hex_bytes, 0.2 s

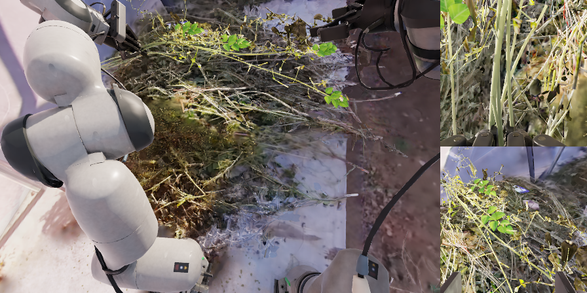R 221 381 527, -58 53 62, 73 0 68, 89. L -357 543 690, 45 84 30, 1 33 -94, 10. Camera 923, -10 89 44, 99 11 0

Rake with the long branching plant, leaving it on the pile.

8008008008008008000007667D47B88B2774698FFE
